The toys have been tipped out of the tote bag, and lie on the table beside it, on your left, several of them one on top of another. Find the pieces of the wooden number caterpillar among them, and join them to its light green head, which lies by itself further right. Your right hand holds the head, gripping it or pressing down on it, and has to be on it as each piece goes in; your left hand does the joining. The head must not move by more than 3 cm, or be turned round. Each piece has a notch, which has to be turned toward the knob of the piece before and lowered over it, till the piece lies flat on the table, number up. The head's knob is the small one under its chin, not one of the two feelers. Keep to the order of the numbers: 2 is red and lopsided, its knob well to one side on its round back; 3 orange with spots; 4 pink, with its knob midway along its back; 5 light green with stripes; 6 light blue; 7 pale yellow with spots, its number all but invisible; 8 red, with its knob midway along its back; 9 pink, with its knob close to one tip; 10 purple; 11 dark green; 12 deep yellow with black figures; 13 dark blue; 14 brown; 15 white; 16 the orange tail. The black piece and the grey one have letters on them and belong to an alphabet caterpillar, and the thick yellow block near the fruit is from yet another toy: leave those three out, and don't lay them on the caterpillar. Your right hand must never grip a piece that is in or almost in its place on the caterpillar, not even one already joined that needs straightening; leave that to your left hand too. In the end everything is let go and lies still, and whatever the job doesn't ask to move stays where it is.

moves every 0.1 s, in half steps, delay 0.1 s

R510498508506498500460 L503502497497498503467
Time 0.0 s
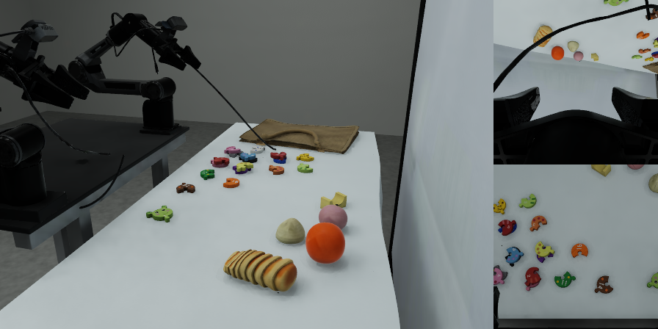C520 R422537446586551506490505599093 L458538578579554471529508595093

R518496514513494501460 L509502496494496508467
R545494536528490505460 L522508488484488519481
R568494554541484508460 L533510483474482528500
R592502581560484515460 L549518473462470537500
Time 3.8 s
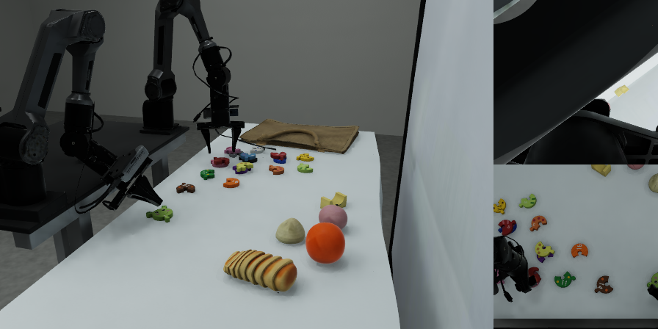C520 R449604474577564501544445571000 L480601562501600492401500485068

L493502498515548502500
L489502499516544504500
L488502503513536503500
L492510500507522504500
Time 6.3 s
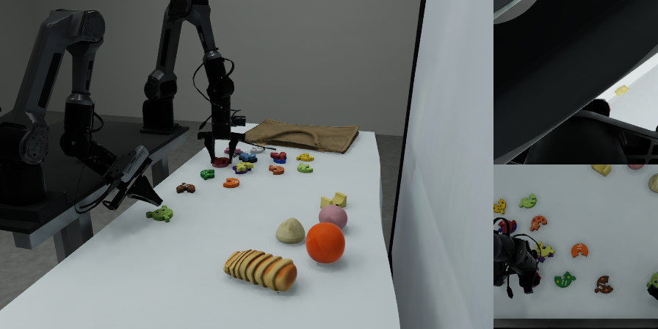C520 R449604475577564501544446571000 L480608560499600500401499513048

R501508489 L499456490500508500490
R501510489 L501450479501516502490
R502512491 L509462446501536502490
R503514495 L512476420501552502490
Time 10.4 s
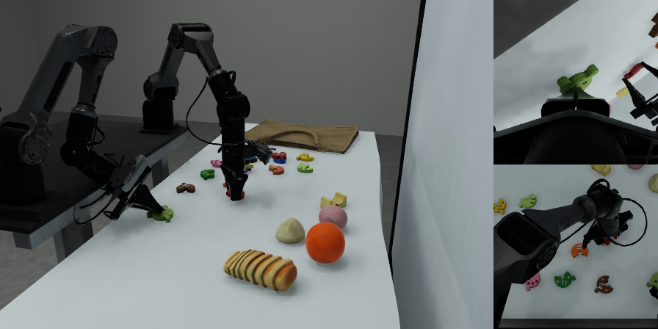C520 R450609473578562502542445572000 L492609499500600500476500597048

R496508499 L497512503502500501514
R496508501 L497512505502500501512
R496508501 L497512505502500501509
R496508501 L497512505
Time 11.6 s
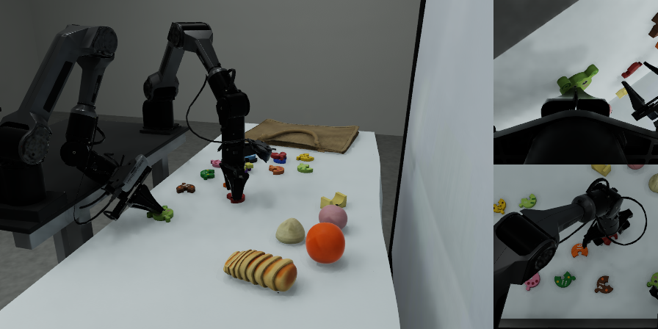C520 R450609473578562502542445572000 L492607499500600500463500593059

R496508501 L501474510501446502500
R496508501 L501478510501456502500
R498508501 L506492509501474502500
R496508501 L510504506501484502500
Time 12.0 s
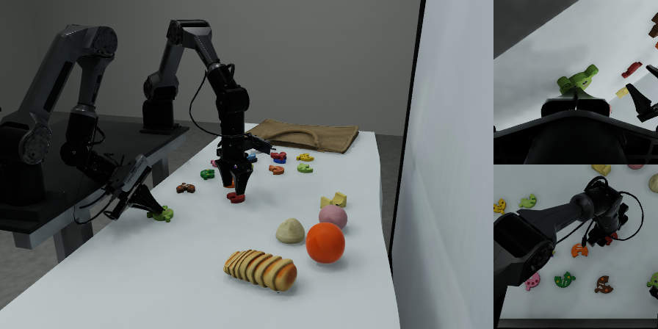C520 R450609473578562502542445572000 L492605499500600499446501584059

R496508499 L510508506501492502500
R496508499 L509510504
R496508501 L509506502
R496508501 L508500500
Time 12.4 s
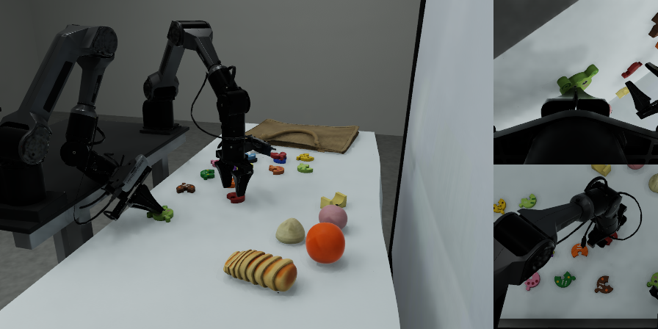C520 R450609473578562502542445572000 L492607500499600501444499583059

R496508501 L508496500
R496508501 L508496500
R496508501 L508496500
R496508501 L508496500
R496508499 L508496498
R496508499 L506496498
R496508501 L503498497
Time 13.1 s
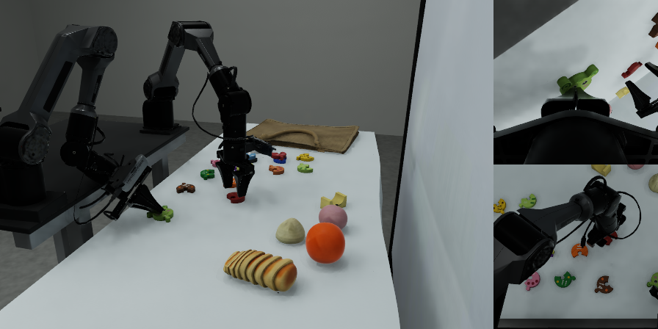C520 R450609473578562502542445572000 L493607500499600500443500582059

R496508501
R496508501
R496508501
R496508501
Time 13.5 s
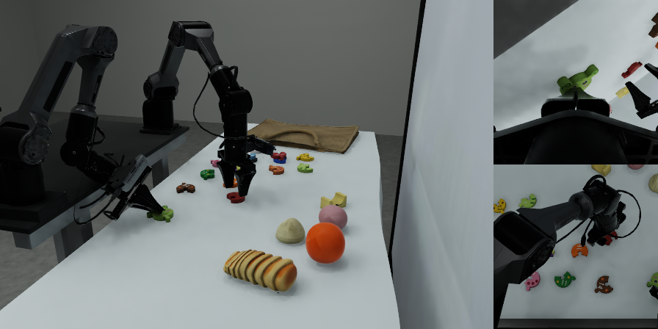C520 R450609473578562502542445572000 L493607500500600500443500582059

R496508499 L501508498
R496508499 L502516493
R496508501 L501522496
R496508501 L501524498
R496508501 L501518498
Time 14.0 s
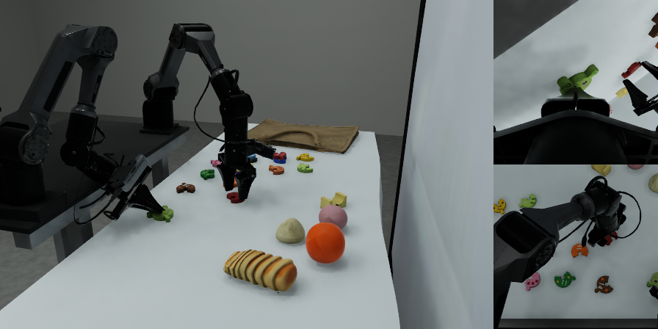C520 R450609473578562502542445572000 L493610500499600501443499582059

R496508501 L501514498
R496508501 L501506498499500498460
R496508499 L501502498499500498460
R496508499 L502500499499500498460
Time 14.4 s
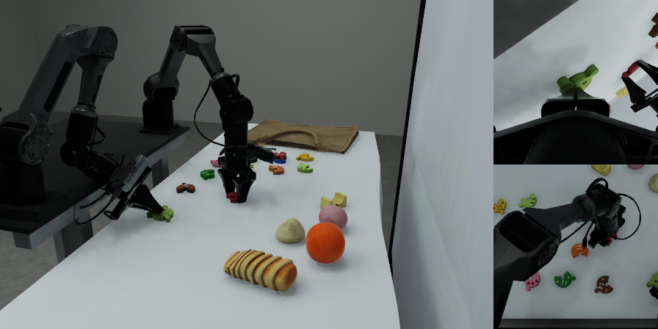C520 R450609473578562502542445572000 L493611500499600501442499582048

R496508501 L501500498499500498460
R496508501 L501500498499500498460
R496508501 L500482500
R496508501 L498464501
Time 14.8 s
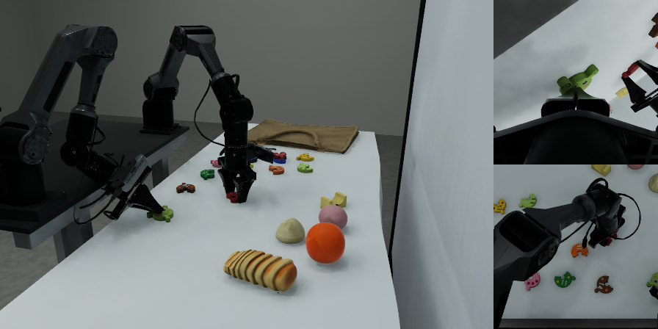C520 R450609473578562502542445572000 L493611500499600501442499581048

R496508501 L488452493500512500490
R496508499 L477446485502522499490
R496508499 L450460468502548499490
R496508501 L431474450502570499490
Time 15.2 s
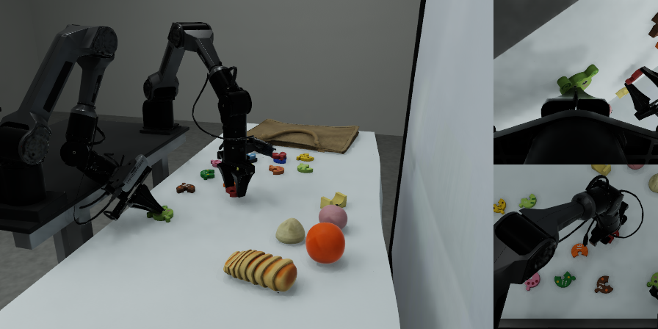C520 R450609473578562502542445572000 L491605497500600499449500586048

R496508501 L404484428502590499490
R496508501 L386490414504602499490
R496508499 L380496414504608499490
R496508501 L382498420506608498490
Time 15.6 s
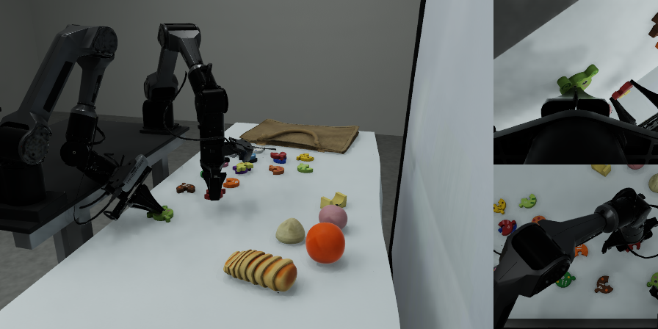C520 R450609473578562502542445572000 L475604482500600498499502600048

R496508501 L402496435506594498490
R496508501 L420492447506582498490
R496508499 L444492467504558499490
R496508499 L462492483504542501490
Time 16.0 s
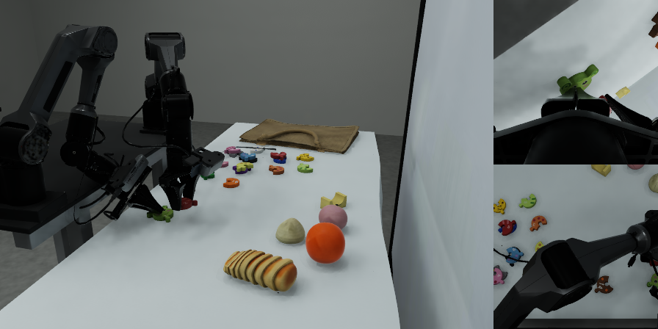C520 R450609473578562502542445572000 L461603471500600498545501589048

R496508501 L480504493504524501490
R496508501 L487514499504512501490
R496508501 L490520501504506501490
R496508501 L491520498
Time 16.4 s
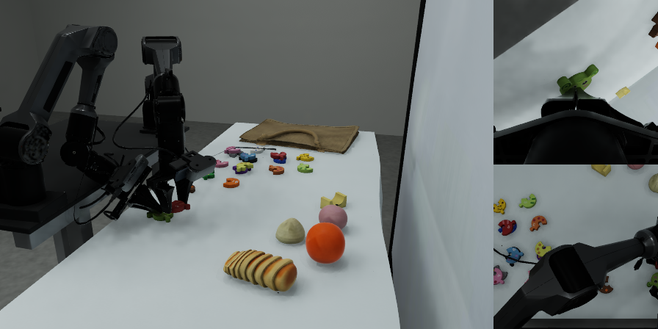C520 R450609473578562502542445572000 L459605470500600500552500585048

R496508501 L493514496
R496508501 L493510496
R496508499 L493504498
R496508499 L494500500
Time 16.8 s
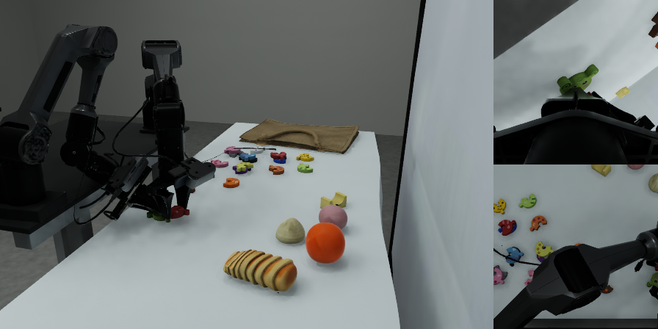C520 R450609473578562502542445572000 L459608469500600501553500585048

R496508501 L494498500
R496508501 L494498500
R496508501 L494498500
R496508501 L494496500
R496508501 L494498502
R496508501
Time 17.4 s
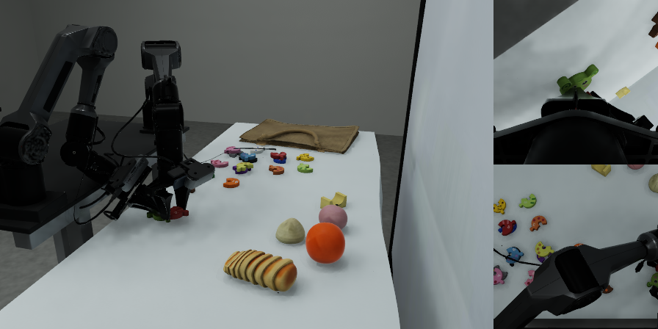C520 R450609473578562502542445572000 L458608469500600500553500585048

R496508499
R496508499
R496508499
R496508501
R496508501
R496508501 L498500501499504498490
R496508501 L498500499499506498490
R496508501 L498502499
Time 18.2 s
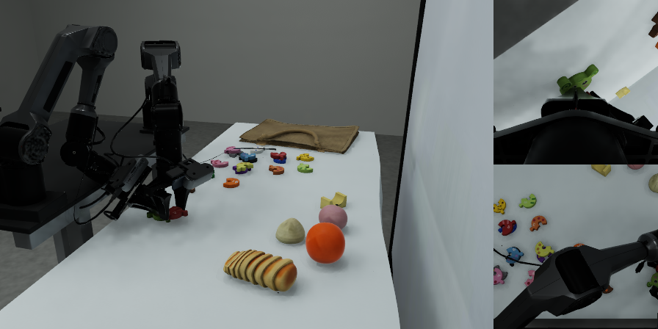C520 R450609473578562502542445572000 L457608469500600501555500584048

R496508501 L499502498
R496508501
R496508499 L502504499
R496508499 L502506499
R496508499 L502508499
R496508501 L502510499
R496508501 L502510499
R496508501 L502510499
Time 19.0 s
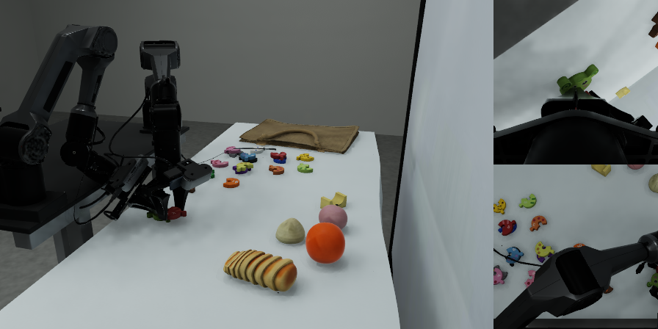C520 R450609473578562502542445572000 L457608469500600500556500583048

R496508501 L502510499
R496508501 L502510499
R496508501 L502510499
R496508501 L502508499
R496508501 L502506499
R496508501 L502504499
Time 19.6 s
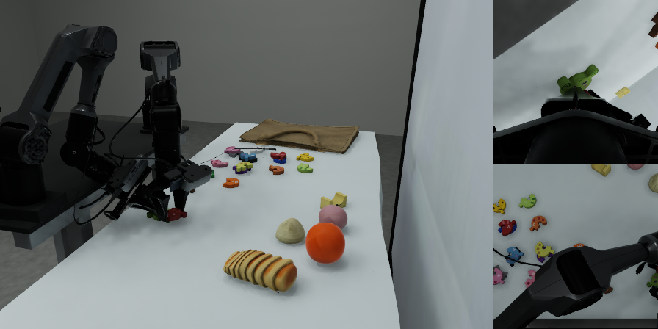C520 R450609473578562502542445572000 L457609469500600500556500583048

R496508501 L501504498
R496508501 L501504498
R496508499 L503504495
R496508499 L503504495
R496508501 L503504495
R496508501 L501504498
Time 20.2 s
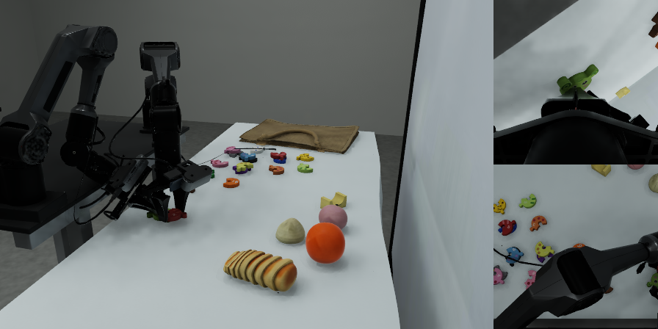C520 R450609473578562502542445572000 L457609468500600500556500583048

R496508501 L501504498
R496508501 L501504498
R496508501 L499504498
R496508499 L500506500
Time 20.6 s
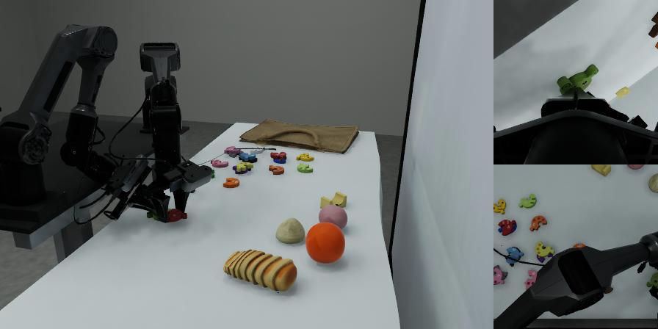C520 R450609473578562502542445572000 L458609467501600499556500583048

R496508499 L500506500
R496508501 L500506500
R496508501 L501508502
R496508501 L499508502
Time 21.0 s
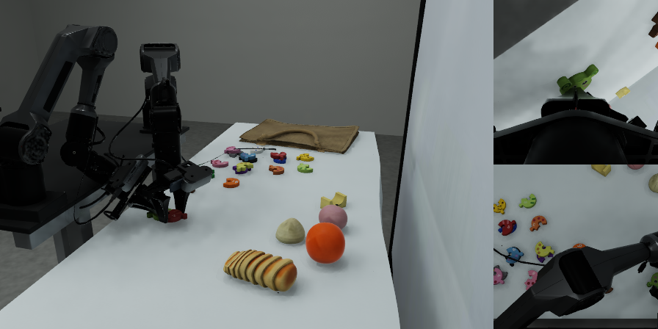C520 R450609473578562502542445572000 L458609467501600500556500583048

R496508499 L499508502
R496508501 L499508502
R496508501 L499508502
R496508501 L501508502
R496508501 L501508502
R496508499 L499506502
R496508499 L499506502
R496508501 L501506502
R496508501 L501506502
R496508501 L501506502
R496508501 L501506502
R496508501 L501506502
R496508501 L501506502
R496508501 L501506502
R496508501 L501506502
R496508499 L500492500
R496508501 L500480500
R496508501 L502472499
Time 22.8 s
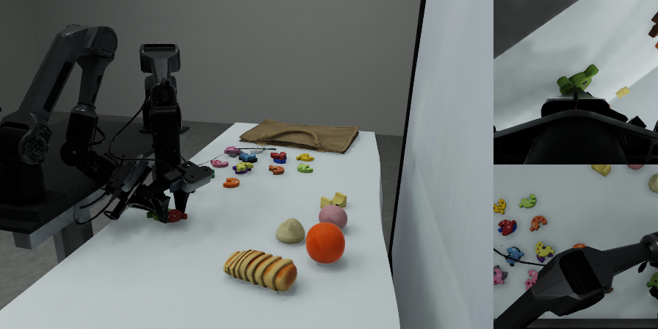C520 R450609473578562502542445572000 L458609467501600500556500583048

R496508501 L502464499
R496508499 L501462498
R496508499 L501460498
R496508501 L502458501
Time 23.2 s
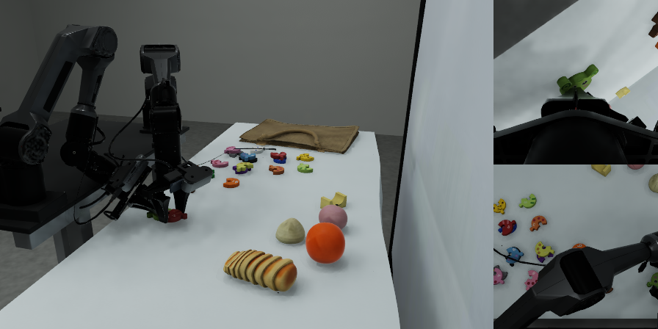C520 R450609473578562502542445572000 L458608468500600501556499583048

R496508501 L505458505
R496508501 L508460508
R496508501 L511460511
R496508501 L512460507
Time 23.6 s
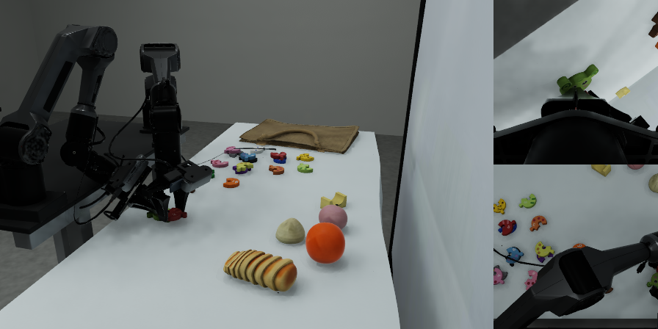C520 R450609473579562502542445572000 L458608469500600502556498583048

R496508501 L512462505
R496508501 L509464502
R496508499 L503466497
R496508499 L502468491
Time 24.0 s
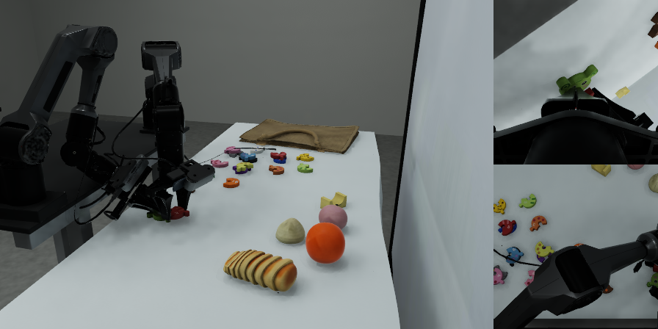C520 R450609473579562502542445572000 L459609471500600503556498583048

R495508497 L499472488494500500490
R496508499 L498476486494500500490
R496508499 L498480486494500500490
R496508499 L496484486
R496508499 L496488486
R496508499 L496486486
R496508499 L496486486
R496508499 L496486486
R496508499 L496486486
R496508499 L496486486
R496508499 L497486488
R496508499 L496488493
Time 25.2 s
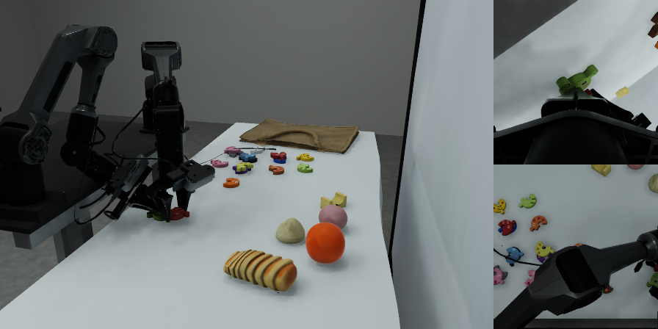C520 R450609473579562502542445572000 L459609470500600501556499583048

R496508499 L497488497
R495508497 L499490498
R495508497 L502490499
R496508499 L502490499
R496508499 L502490499
R496508499 L502492499
R496508499 L502492499
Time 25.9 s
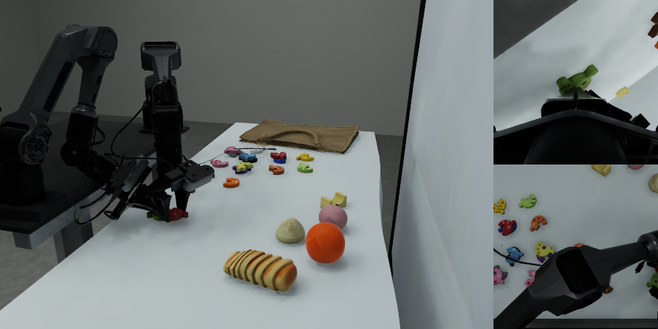C520 R450609473579562502542445572000 L458608469500600500556500583048

R496508499 L502494499
R496508499 L502496499
R496508499
R496508499
